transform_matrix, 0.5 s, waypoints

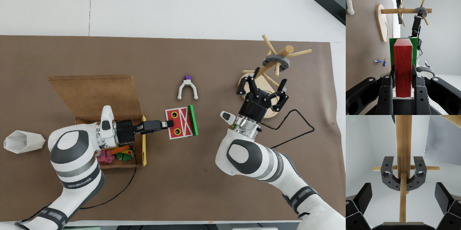R 682 -326 225, 88 -42 21, 43 90 -1, 88. L 519 -1 180, 17 -98 -11, 2 -11 99, 28. Camera 462 0 751, 15 -2 -99, 1 -100 2
right matrix: 0.184 0.428 0.885 0.682 -0.098 0.904 -0.416 -0.326 -0.978 -0.011 0.208 0.225; gripper: 0.088
left matrix: 0.984 0.021 0.175 0.519 0.176 -0.106 -0.979 -0.001 -0.002 0.994 -0.108 0.180; gripper: 0.028

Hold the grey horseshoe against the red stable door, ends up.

right matrix: 0.171 0.426 0.889 0.705 -0.098 0.905 -0.415 -0.338 -0.980 -0.016 0.196 0.227
left matrix: 0.984 0.019 0.175 0.527 0.176 -0.071 -0.982 -0.006 -0.007 0.997 -0.073 0.189; gripper: 0.000
